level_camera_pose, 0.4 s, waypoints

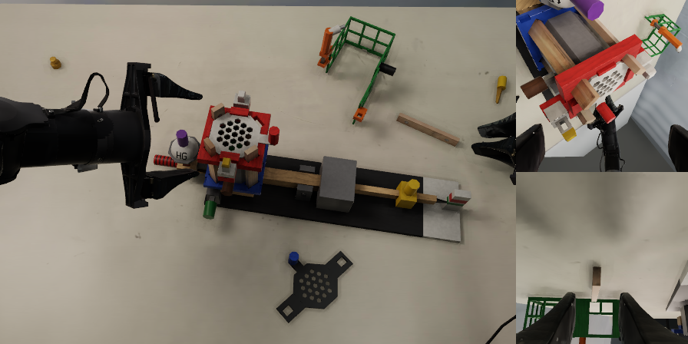R 380 662 388, -66 67 34, -46 0 -89, 33. L -82 503 300, 74 57 37, 5 -59 80, 89. Camera 705, 1 90 44, 100 -1 0
R595666347434567534454500411033 L480626325574557537505441580089

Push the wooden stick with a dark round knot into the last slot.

R588672351435567536452500412032 L479625325574556537504441581090
